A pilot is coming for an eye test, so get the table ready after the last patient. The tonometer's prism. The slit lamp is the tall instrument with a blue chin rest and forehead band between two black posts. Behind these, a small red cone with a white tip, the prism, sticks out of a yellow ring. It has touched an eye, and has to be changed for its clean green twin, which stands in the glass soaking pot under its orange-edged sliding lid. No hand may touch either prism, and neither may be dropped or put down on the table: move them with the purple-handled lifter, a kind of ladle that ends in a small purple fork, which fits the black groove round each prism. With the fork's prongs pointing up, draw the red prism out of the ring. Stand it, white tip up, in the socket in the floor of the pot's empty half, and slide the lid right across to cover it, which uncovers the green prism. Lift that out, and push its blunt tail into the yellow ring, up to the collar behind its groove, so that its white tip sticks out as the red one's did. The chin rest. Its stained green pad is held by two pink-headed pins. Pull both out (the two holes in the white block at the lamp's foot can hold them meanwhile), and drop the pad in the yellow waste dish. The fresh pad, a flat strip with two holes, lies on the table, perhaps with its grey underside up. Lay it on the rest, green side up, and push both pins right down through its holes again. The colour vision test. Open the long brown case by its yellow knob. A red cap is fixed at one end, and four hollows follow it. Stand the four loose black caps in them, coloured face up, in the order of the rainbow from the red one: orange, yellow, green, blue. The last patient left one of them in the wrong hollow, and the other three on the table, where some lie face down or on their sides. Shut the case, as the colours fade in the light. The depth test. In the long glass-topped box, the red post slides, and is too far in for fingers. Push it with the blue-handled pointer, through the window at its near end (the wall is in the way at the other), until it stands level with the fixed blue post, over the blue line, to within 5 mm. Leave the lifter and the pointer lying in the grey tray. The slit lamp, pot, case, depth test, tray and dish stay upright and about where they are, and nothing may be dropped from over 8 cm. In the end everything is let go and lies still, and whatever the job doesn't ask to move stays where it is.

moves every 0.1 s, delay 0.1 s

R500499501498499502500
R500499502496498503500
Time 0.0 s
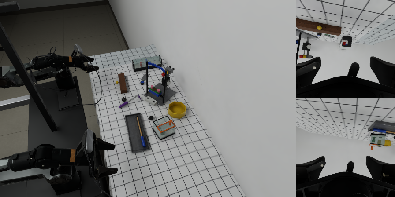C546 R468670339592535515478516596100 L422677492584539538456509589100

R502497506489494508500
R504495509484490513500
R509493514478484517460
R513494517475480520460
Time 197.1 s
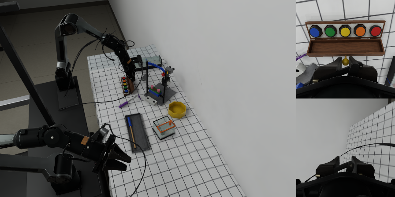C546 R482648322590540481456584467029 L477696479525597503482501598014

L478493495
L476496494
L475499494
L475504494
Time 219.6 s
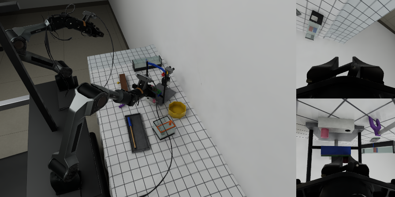C546 R504687454549540577416500554014 L430646522553563557424507564027

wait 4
R500498500
R500497500
R499493500
R499489500
R499484501
R499479501
R497476498
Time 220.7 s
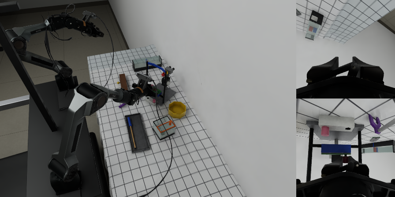C546 R504685454549541577416500554014 L430646522553563557424507564027

R496474496
R490480488
R484489481499499501490
R482509480
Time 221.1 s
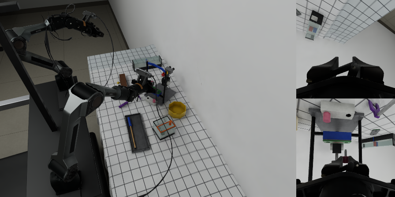C546 R503678452550540577416500555014 L430646522553563557424507564027

R483523484
R489534492
R493538499502499499490
R496537501
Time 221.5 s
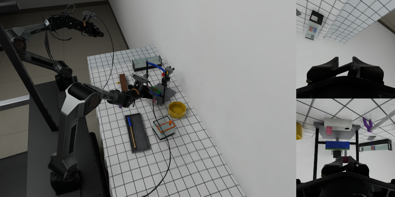C546 R499684447549541577416500554014 L430646522553563557424507564027

R496533500
R496522499
R497514499
R497509499
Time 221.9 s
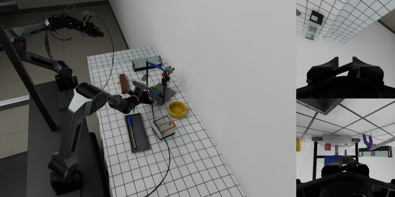C546 R499693448549540577416499554014 L430646522553563557424507564027

R497506499
R497506498
R497505498
R497506498
R497506498
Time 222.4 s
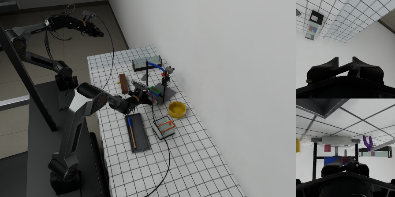C546 R499693448549539578416499554014 L430646522553563557424507564027

R498505499
R498503499
hold
hold
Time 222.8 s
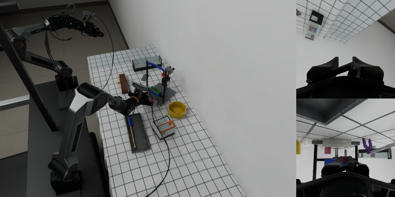C546 R498695447549540577416500554014 L430646522553563557424507564027

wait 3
R500501501
R500502501
R500505501
R500507501
R500507501
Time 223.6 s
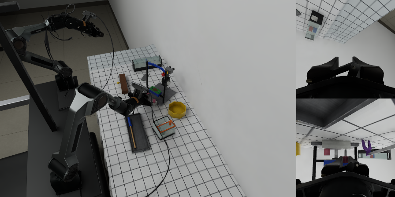C546 R498696447549540578416500554013 L430646522553563557424507564027

R500507501
R500507500
R501506500
R501505500
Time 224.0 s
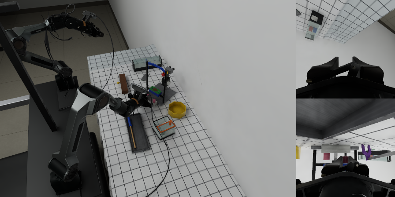C546 R498698447549540578416500554013 L430646522553563557424507564027

R500505500
R500504500
R501502500
hold
